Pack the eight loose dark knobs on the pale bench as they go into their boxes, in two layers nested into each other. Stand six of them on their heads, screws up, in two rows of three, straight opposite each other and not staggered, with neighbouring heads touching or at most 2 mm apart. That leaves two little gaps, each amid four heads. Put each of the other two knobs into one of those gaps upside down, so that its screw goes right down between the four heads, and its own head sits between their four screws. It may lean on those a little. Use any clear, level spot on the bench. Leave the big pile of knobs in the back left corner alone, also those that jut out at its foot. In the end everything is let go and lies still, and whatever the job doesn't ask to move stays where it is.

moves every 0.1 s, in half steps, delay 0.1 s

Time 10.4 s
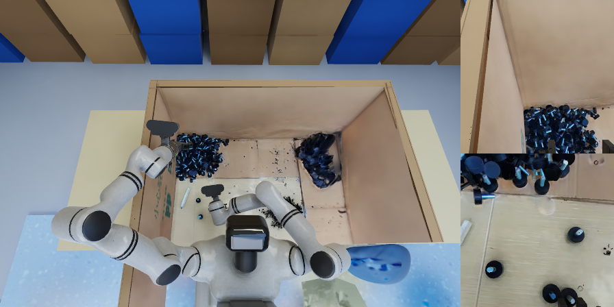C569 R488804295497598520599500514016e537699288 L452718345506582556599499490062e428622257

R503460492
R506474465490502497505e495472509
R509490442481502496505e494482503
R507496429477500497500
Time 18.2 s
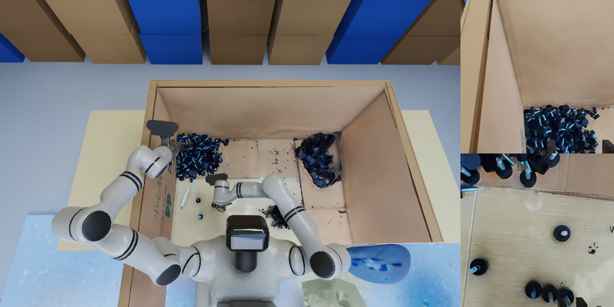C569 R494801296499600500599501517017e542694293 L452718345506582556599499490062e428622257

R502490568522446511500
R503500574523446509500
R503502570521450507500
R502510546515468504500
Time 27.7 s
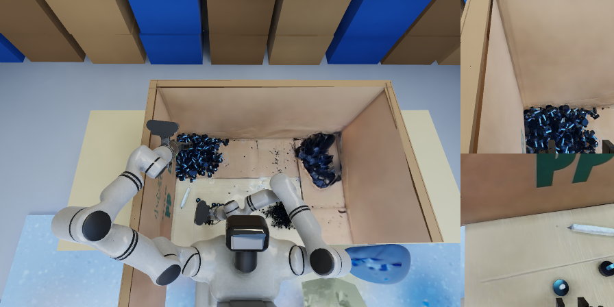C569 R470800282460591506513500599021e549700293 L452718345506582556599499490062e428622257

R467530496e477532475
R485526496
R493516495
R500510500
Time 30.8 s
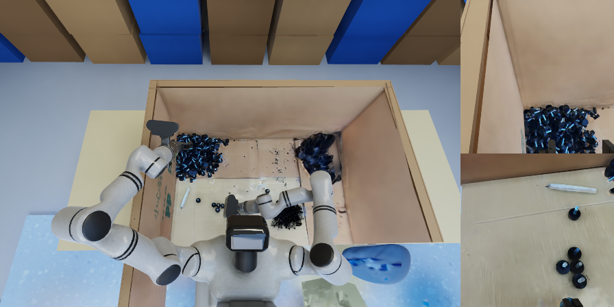C569 R501796287460591505513501599005e583702295 L452718345506582556599499490062e428622257

R500498504
R500498504
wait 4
R490500501
R482500502
R466510502
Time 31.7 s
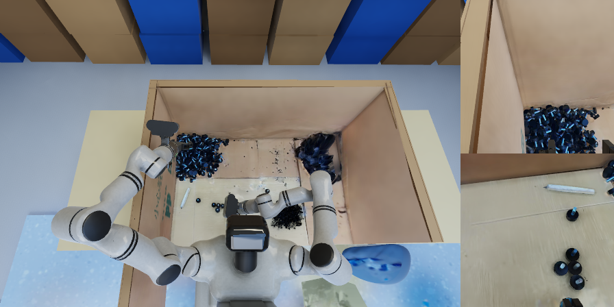C569 R500796288460591505513500599005e582702295 L452718345506582556599499490062e428622257

R456520503e464536488
R464530498e473544481
R479542491
R491532493
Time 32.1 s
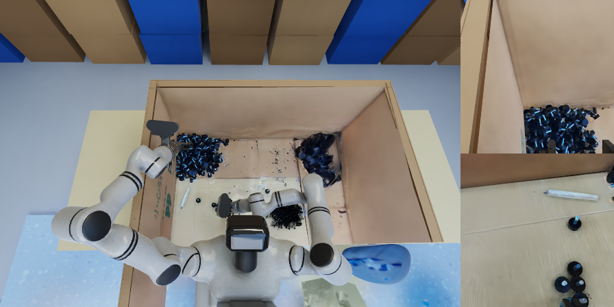C569 R494801290460591506513500599005e577707293 L452718345506582556599499490062e428622257

R493518493
R498512496
R500510498e504520485
R498506498e504522485
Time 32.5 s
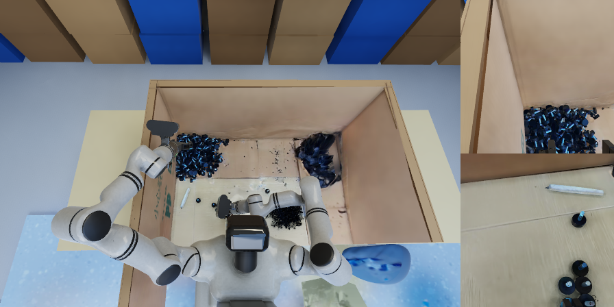C569 R493804289460591505513500599005e576710291 L452718345506582556599499490062e428622257

R500506496
hold
hold
hold
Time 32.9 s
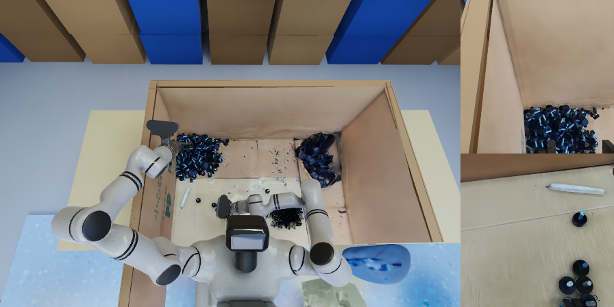C569 R493805289460591505513500599005e577712290 L452718345506582556599499490062e428622257

hold
R498500500 L501512494496500500460
R496500502 L502524486494500501460
R496500502 L506552467488500501472
R494498503 L508574455484502504491
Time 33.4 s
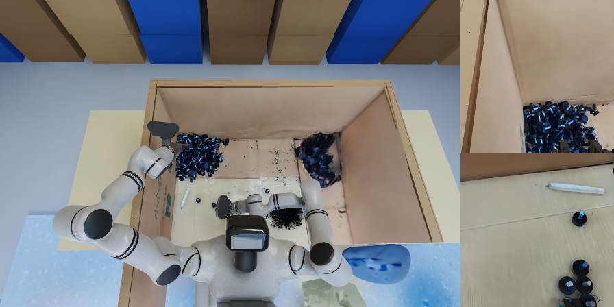C569 R493805289460591505513500599005e577713290 L453721343506584554599499490027e430623258

R496498502 L508598438478502505500
R496498502 L511614430476502503500
R496500502 L512624422474502505500
R496500502 L514624422472504505500
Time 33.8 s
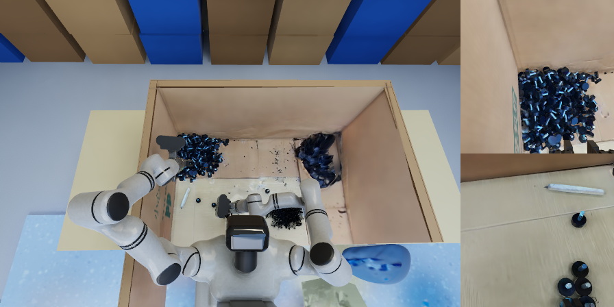C569 R493805290460591505513500599005e576712290 L455742331505591541600499491023e437624267

R496498500500498500514 L516622421472506505500
R496498500500498500513e501508494 L510624418472504505500
R498486500500500500510e505506495 L514626416472506503500
R502478498 L514626418472504503500
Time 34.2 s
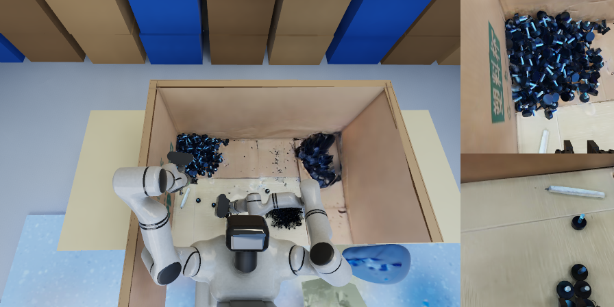C569 R492805290460591505512500599015e576713290 L457766316503597524599500489023e454634283

R508464503 L510622420472502505500
R517460506 L510618420474502505500
R544470513502500498515 L508600433478502503500
R566482516502500498515 L507582445482502502500
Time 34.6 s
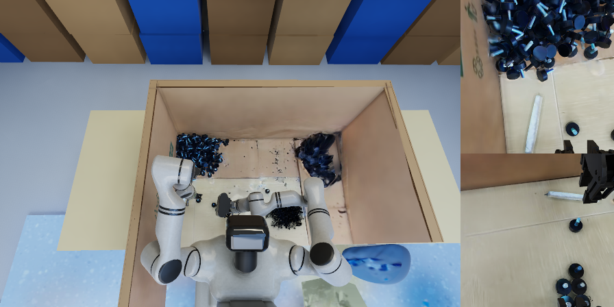C569 R494798290459591504512501599019e580710291 L460790301501600507599500488023e466653295

R602486524501502496510 L500556468490500501500
R620480523 L501540478494500501500
R635480530499502494500 L499520492
R641478531499502494500e611446454 L500506496
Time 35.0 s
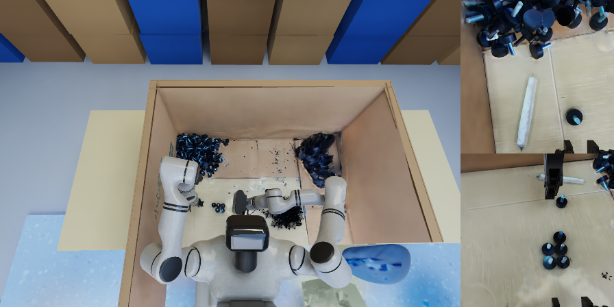C569 R514794293461592504511500599032e597702288 L460800295500600500599500488023e467664298

R639476529e605444441
R640478523500506496500
R638476527499504494500
R636476527499504494500
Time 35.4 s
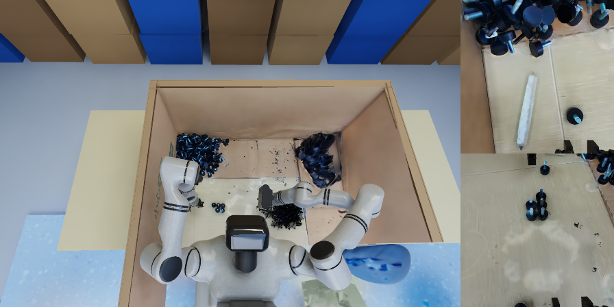C569 R541790297463593504510500599032e617689278 L460801295500600500599500488023e467664298

R618480524500506496500e547456440
R599482518e537474445
R565490506
R543494505
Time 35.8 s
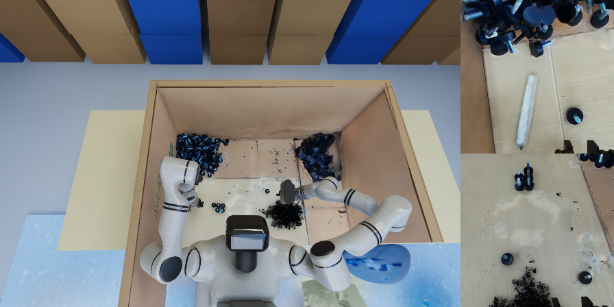C569 R563786302465594505512500599032e625680268 L460801295500600500599500488023e467664298

R516496502
R506498503
R500498500
hold
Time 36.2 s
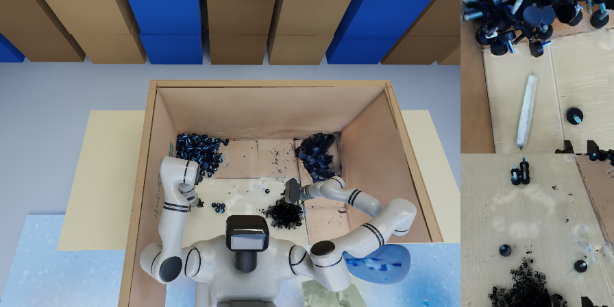C569 R567785302466594504513500599032e627679266 L460801295500600500599500488023e466665298

L501502508
L502504514
L501510526
L502516534
L498518531
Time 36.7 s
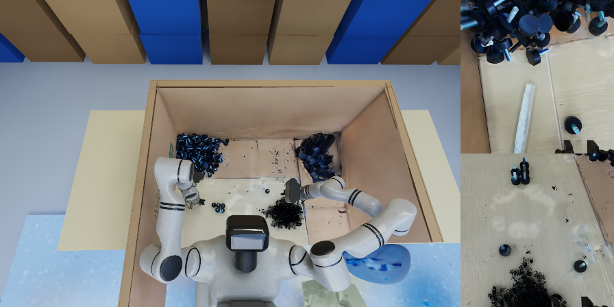C569 R567785302466594505513500599032e627679266 L462802299500600500599500487023e462666299

L494520519
L497514504
L498510498
L500506496
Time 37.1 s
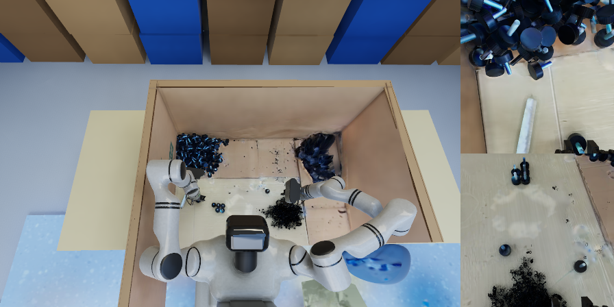C569 R567785302466594504513500599032e627679266 L462806303500600500599500488023e456669300

hold
L500502500
hold
L500502498500502500493
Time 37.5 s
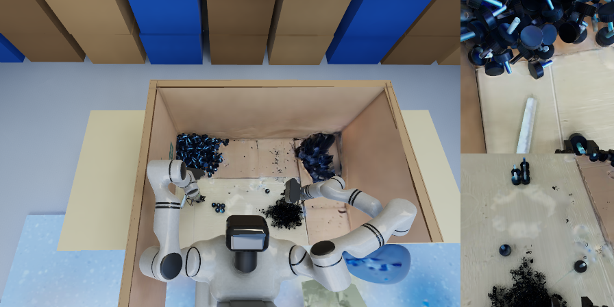C569 R567785302466594504513500599032e627679266 L462806303500600500599500488023e456670300

L500502498500502500493
L500502500500500500480
L500500500500500500484
L500500500500500500494
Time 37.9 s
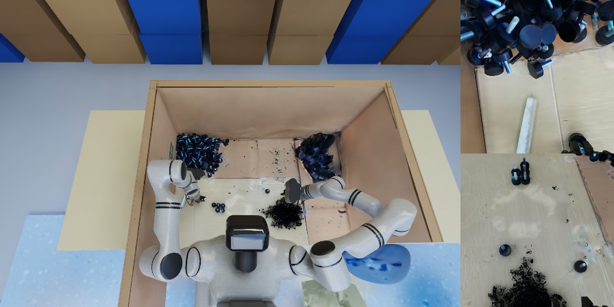C569 R567785302466594504513500599032e627679266 L462806303500600500599500487006e456670300

hold
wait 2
L500488500
L500476500
L508458497
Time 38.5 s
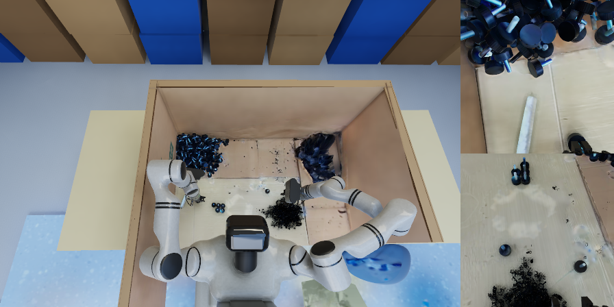C569 R567785302466594504513500599032e627679266 L461805302500600500599500487005e457668300

L515446490
L537462475
L560482460
L575496442
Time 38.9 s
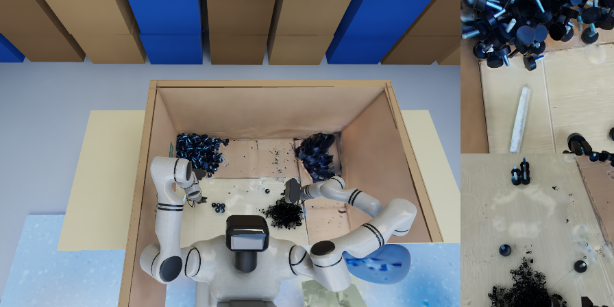C569 R567785302466594504513500599032e627679266 L466797298500600500599500489005e465661297

L573500439
L551500455
L529500472
L513500488
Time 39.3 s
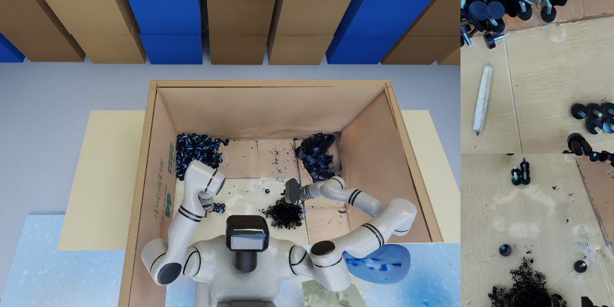C569 R567785302465594504513500599032e627679266 L479797288500600500599500488005e486661290

L505500493
L502500498
hold
hold
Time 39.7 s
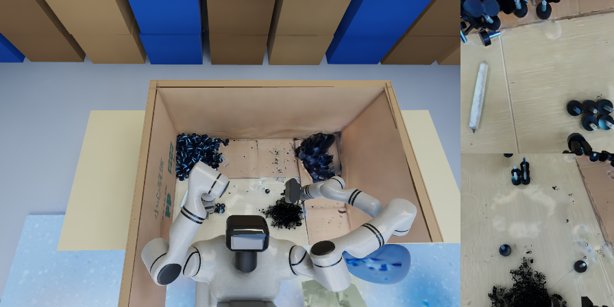C569 R567785302465594504513500599032e627679266 L480797287500600500599500487005e488661289

hold
L503508508
L504518516
L502532516
L499542508
L496534499
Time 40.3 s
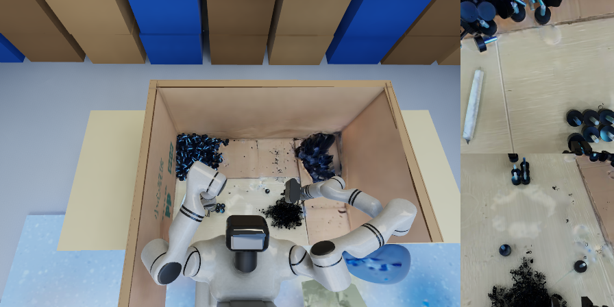C569 R567785302465594504513500599032e627679266 L481801290500600501599500488005e487664291

L496522497
L500514500
L500510500
L498506500
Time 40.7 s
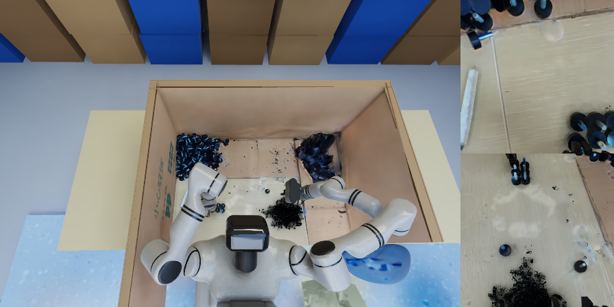C569 R567785302465594504513500599032e627679266 L481805290500600500599500487005e487669292

hold
hold
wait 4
L502502500
L504500501
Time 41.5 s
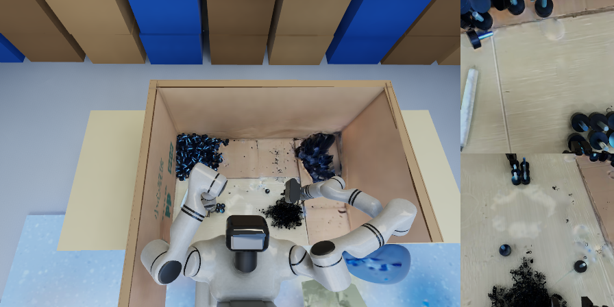C569 R567785302465594504513500599032e627679266 L480806290500600500599500487005e487670292

L504500501
L504500503
L504500503
L504500503
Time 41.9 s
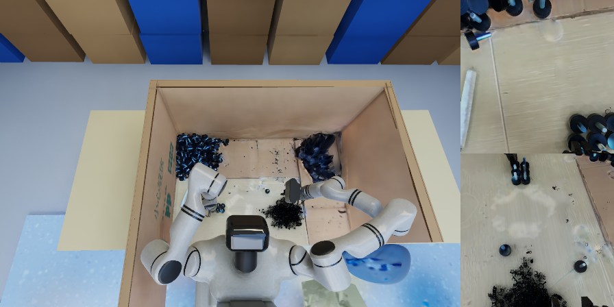C569 R567785302465594504513500599032e627679266 L481806291500600500599500487005e487670292

L504500501
L502498502
L502500502500500500514
L502500502500500500514
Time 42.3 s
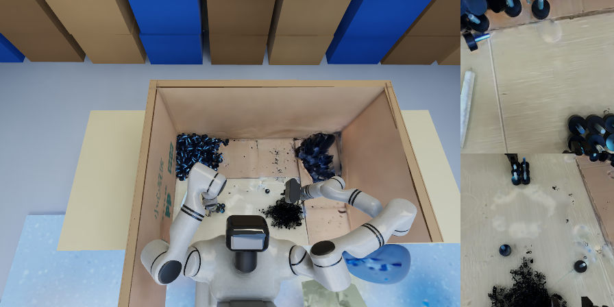C569 R567785302465594504513500599032e627679266 L482806291500600500599500487006e486669292

L500488498500500500510
L498474498
L509462505502494498500
L517458510501490494500
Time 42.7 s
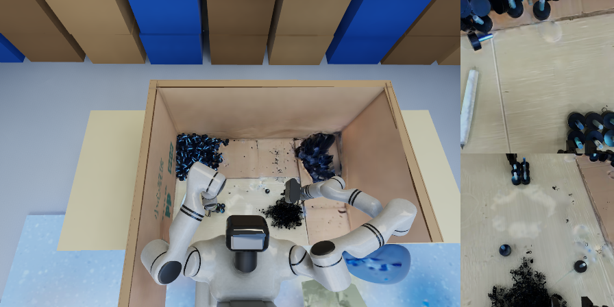C569 R567785302465594504513500599032e627679266 L482803290500600500599500488017e486667292

L536474518504470487505
L556490525508452481505
L584498528504436469500
L599500532501422462500
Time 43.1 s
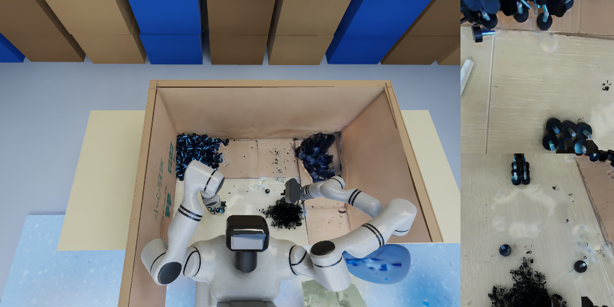C569 R567785302465594504513500599032e627679266 L491799294511599504598488515021e484663292

L608498541495414456500
L612498539490416453500
L608498543484416450500
L608500539479418448500
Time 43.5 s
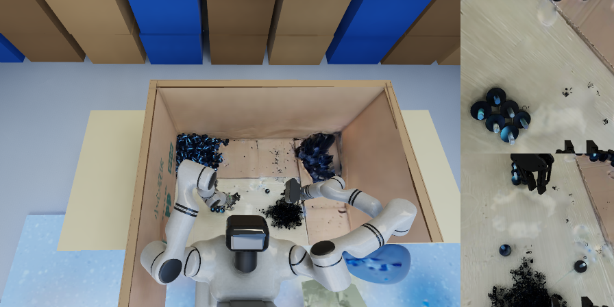C569 R567785302465594504513500599032e627679266 L515798302538592514563463568021e477670296

L602502542471420447500
L605504535467424444500
L597504536463432444500
L596506526459440443500
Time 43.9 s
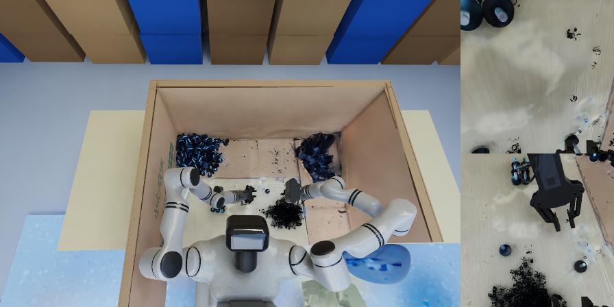C569 R567785302465594504513500599032e627679266 L539797311561575526499468595021e463688298

L573512521464454454500
L557518507470466466500
L536520500481480478500
L519522492489492489500
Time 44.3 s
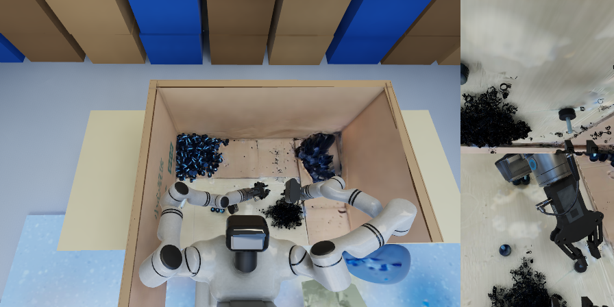C569 R567785302465594504513500599032e627679266 L554798317573560532463496593021e453711290

L507514493494498497500
L503506496
hold
hold
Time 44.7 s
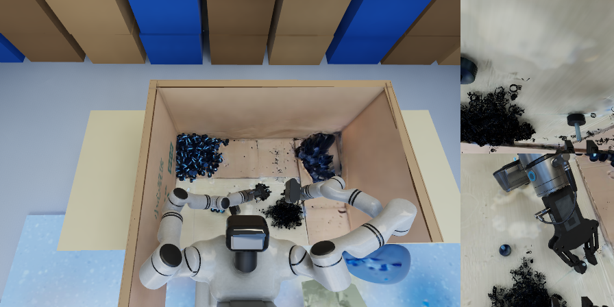C569 R567785302465594504513500599032e627679266 L555800316574559531461500592021e452717286

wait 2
L500502500
L500504502
L500510502
L502516500
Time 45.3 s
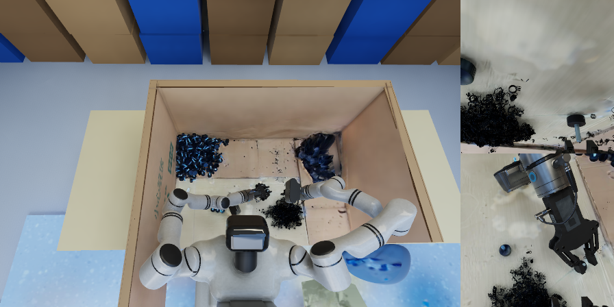C569 R567785302465594504513500599032e627679266 L555801317574559531461500592021e452718285

L502516498
L501512496
L500508498
L500506498
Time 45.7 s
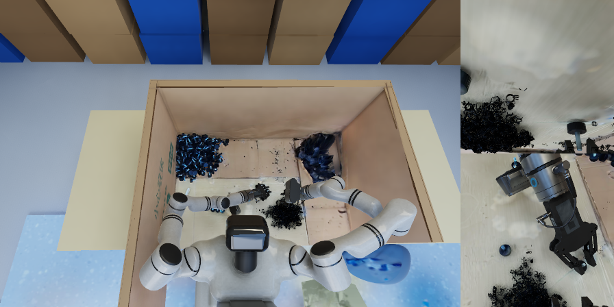C569 R567785302465594504513500599032e627679266 L555803317574559531461500592021e452721282

L500502498500500500480
L500502498500500500480
L500500500502500500490
hold
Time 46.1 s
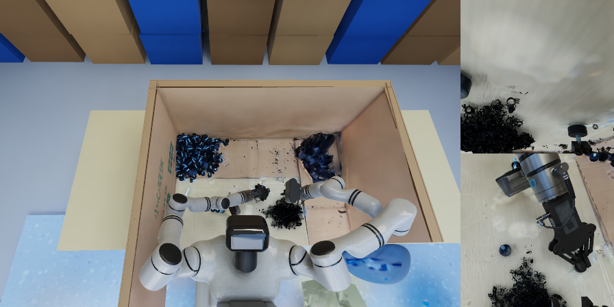C569 R567785302465594504513500599032e627679266 L555804317574559531461500592005e452722281

hold
hold
L500488500
L500478500
L499460506504504501497
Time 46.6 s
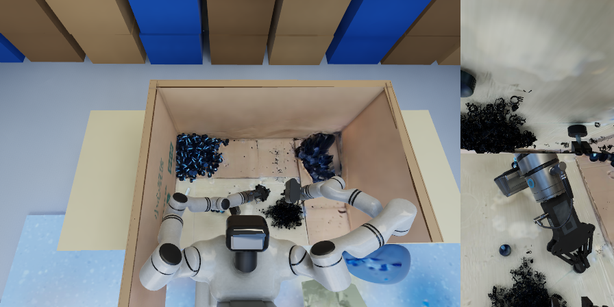C569 R567785302465594504513500599032e627679266 L556803316575559531461500592005e452720283

L495448509510506503497
L491460507527518509497
L485480506540528515497
L482492502555540521497
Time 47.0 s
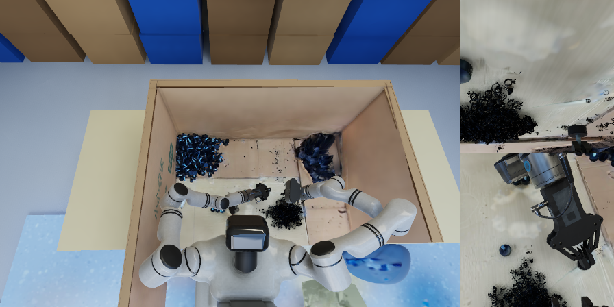C569 R567785302465594504513500599032e627679266 L555795316575558531471486595005e453711290

L484494498568550526497
L483494496574554527497
L483494496576556527497
L483494496576556529497
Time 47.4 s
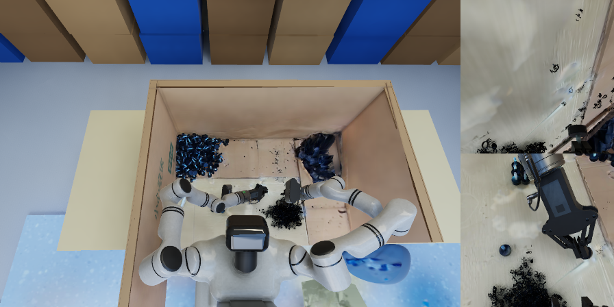C569 R567785302465594504513500599032e627679266 L550795314576557532513439578005e456705294

L483494496576554529497
L485494494574554527497
L487496490574554527497
L487494490576554527497
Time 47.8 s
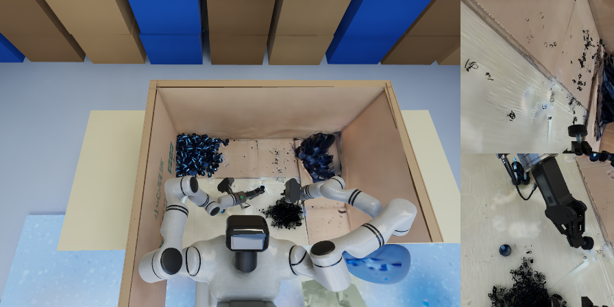C569 R567785302465594504513500599032e627679266 L546795313576556533552417521005e462700295

L487496490574552527497
L487496490574552527497
L487498490576552529497
L486498488574550529497
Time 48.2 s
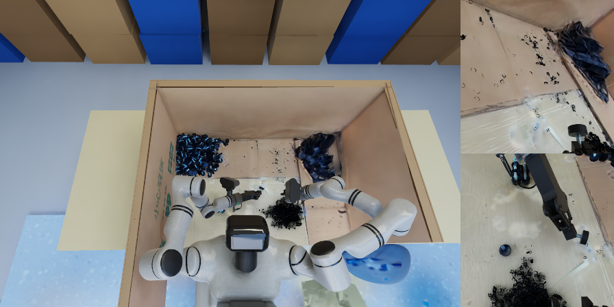C569 R567785302465594504513500599032e627679266 L542794312578554533563439452005e469698295

L486498488572550527497e509506495
L489498489561542523497e498508498
L485500494551532518497
L491500495534522512497
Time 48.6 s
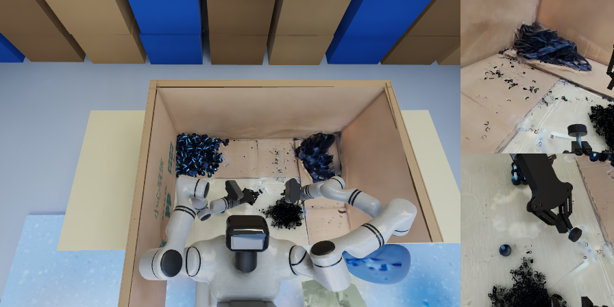C569 R567785302465594504513500599032e627679266 L539794310579552533546486412005e472699294

L497500494519514508497
L500498498508506503497e486502504
Le484502504
L494502503
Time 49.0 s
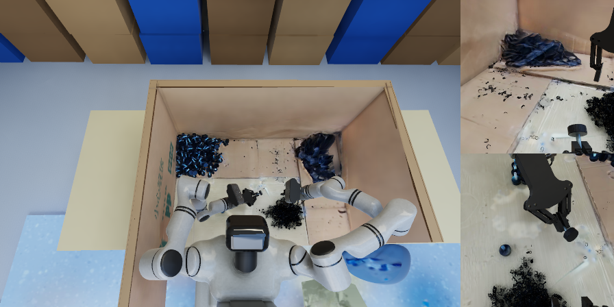C569 R567785302465594504513500599032e627679266 L539794309579551533538500408005e472700293

L496502500
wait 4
L500516500
L502532502
L504556498
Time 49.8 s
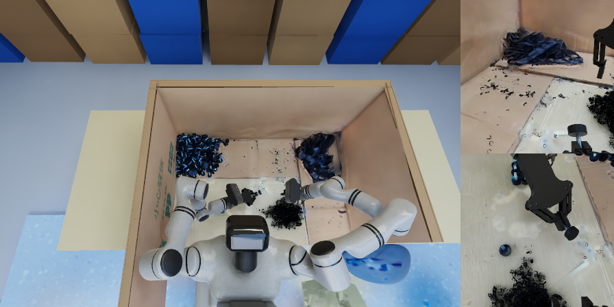C569 R567785302465594504513500599032e627679266 L538796310579551533539500408005e471702293

L503570494e470566471
L502552488e465550478
L499528492
L502510500
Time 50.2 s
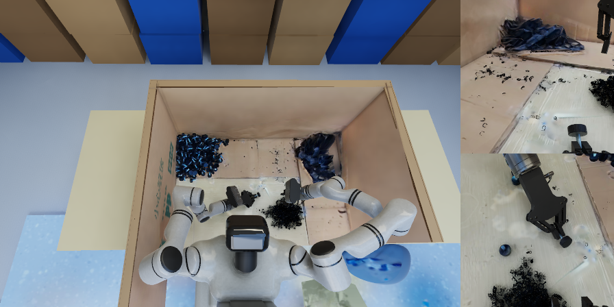C569 R567785302465594504513500599032e627679266 L538807309579552533539500408005e467711289

L502506498
Le486504500
Le486502500
L499500504
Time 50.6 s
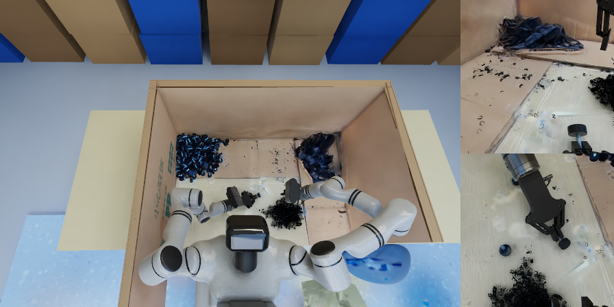C569 R567785302465594504513500599032e627679266 L538808309579551533538499408005e465713288

L500498504
hold
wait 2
L500500502502500500514
L500500502502500500514
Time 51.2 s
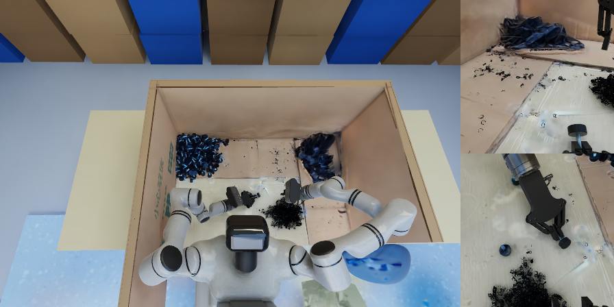C569 R567785302465594504513500599032e627679266 L538808309579551533539500408005e464712288

L500488500500500500510
L500476498
L499454504e475464525
L499442506e471454530
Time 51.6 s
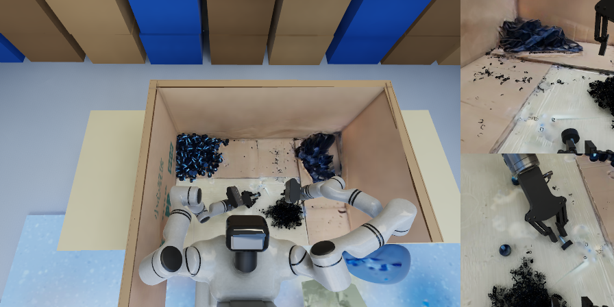C569 R567785302465594504513500599032e627679266 L539804308579551533538500408016e464710290

L493462507509506505505
L495482505515512508505
L499494494530526514500
L501498492545538521500
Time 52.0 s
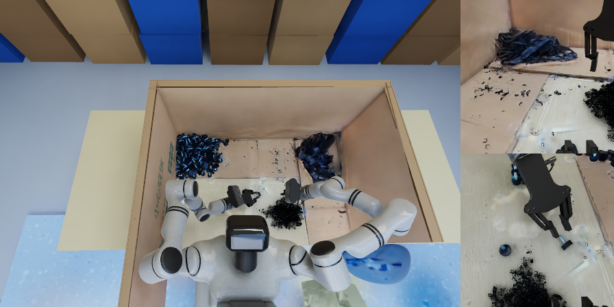C569 R567785302465594504513500599032e627679266 L538797309579552531531510405020e462703294

L504500485556548525500
L505500479564558528500e525484503
L505500479568562526500e520486501
L502502482567562524500
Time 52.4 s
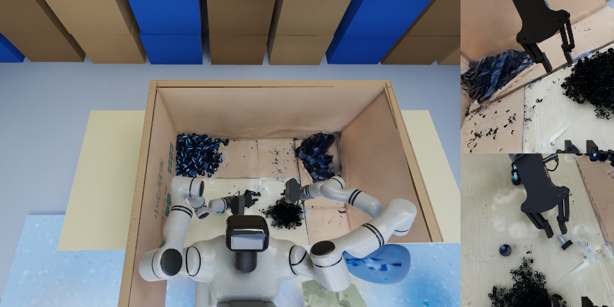C569 R567785302465594504513500599032e627679266 L538797306580555525489553416021e468700294

L506500481567562522500
L509498479567564518500
L507498475568566516500e516494498
L506498471570566513500e510494499
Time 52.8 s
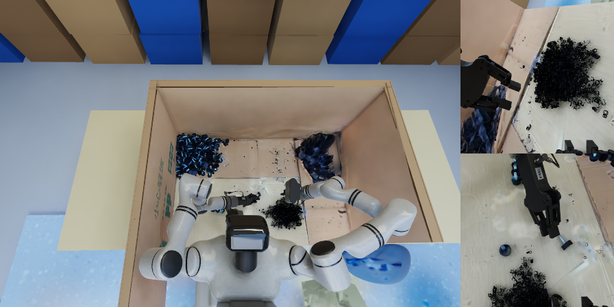C569 R567785302465594504513500599032e627679266 L539797302580557516449580468021e475697294

L502502468568564512500
L505500463568564510500
L508500455567566508500
L504500453567566506500e506496499
